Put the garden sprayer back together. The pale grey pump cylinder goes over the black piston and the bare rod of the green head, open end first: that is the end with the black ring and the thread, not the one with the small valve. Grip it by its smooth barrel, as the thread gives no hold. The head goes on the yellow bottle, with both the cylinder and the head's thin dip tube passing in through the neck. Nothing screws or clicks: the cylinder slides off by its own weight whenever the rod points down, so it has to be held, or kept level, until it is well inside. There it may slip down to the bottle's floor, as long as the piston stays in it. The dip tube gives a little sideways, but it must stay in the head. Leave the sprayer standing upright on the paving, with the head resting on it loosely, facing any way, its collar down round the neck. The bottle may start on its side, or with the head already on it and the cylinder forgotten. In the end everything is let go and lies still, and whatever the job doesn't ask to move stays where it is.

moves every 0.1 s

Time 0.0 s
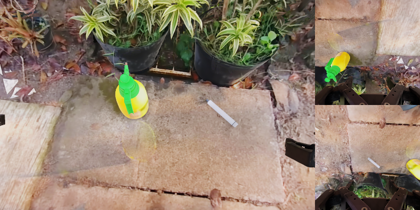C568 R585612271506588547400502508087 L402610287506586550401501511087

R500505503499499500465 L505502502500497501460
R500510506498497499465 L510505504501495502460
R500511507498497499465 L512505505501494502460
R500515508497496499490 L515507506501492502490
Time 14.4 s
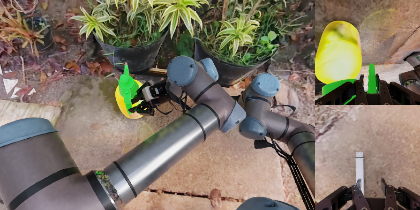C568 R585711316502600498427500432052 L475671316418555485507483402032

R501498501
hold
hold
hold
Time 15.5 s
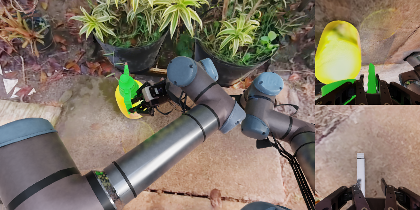C568 R586708316502600499427500432052 L475671316418555485507483402032

R520497497 L498501499
R521499496 L498501500
R522500496500499500500 L498501500
R517501497
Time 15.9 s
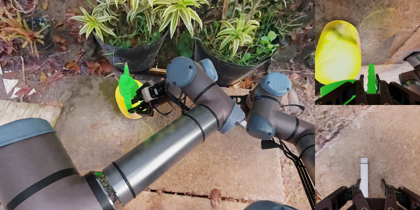C568 R590707315502600499427500432052 L475672316418555485507483402032

R516501497 L498501500
R515501497 L498501500
R514501497
R514503497
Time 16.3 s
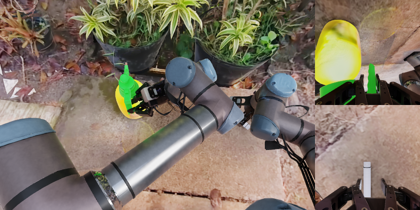C568 R595707314502600499427501432052 L474672316418555485507483402032

R513505497 L499500500
R511506497 L499500499
R510507497
R507508498
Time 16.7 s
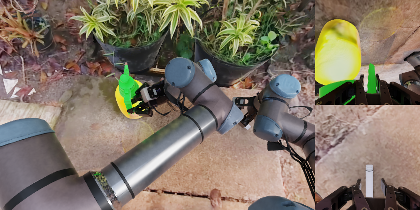C568 R597708313502600499427501432052 L474672316418555485507483402032

R505509498499499500500
R503509498 L499500500
R502510498
R502509498
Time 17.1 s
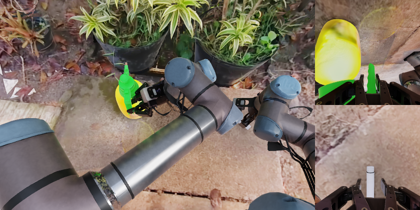C568 R598709313502600499428501431052 L474672315418555485507483402032

R501509499 L500501500
R501508499
R501507499 L500501500
R500507499
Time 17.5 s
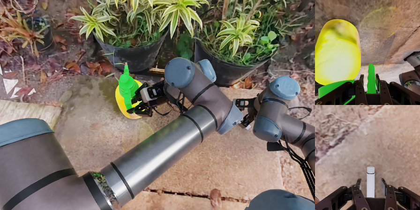C568 R599711313502600498428501431052 L474672315418555485507483402032

R500507499 L499500500
R500507499
R500507499
R500507499
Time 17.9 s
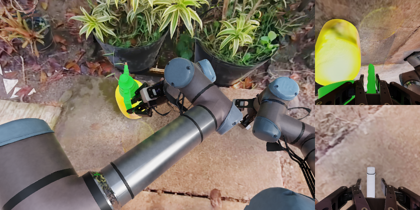C568 R599712313502600498428501431052 L474672315418555485507483402032

R500507499
R500507498
R500507498 L500500500
R500507498
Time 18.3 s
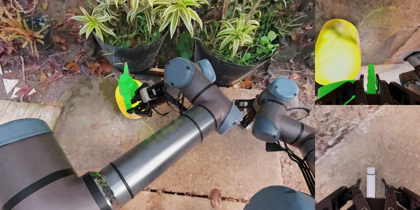C568 R599713313502600498428501431052 L474672315418555485507483402032

R500506499
R500505499
R500504499
R500504499
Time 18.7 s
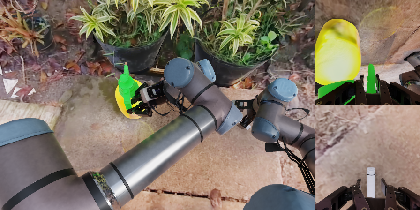C568 R599714313502600498428501431052 L474672315418555485507483402032

R500503499
R499503499
R499502499
hold
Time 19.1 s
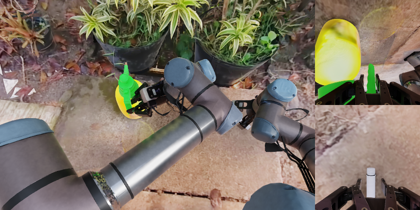C568 R599714313502600498428500431052 L474672315418555485507483402032

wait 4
R500500500
R500501500
R500502500
R500503500
R500504500
R500505500
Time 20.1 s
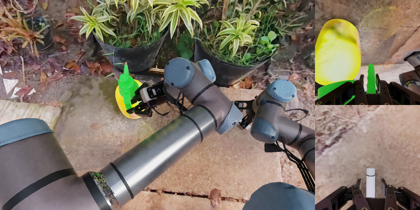C568 R599715313502600498428500431052 L474672315418555485507483402032

R500505500
R500505500
R500505499
R500504499499500501500
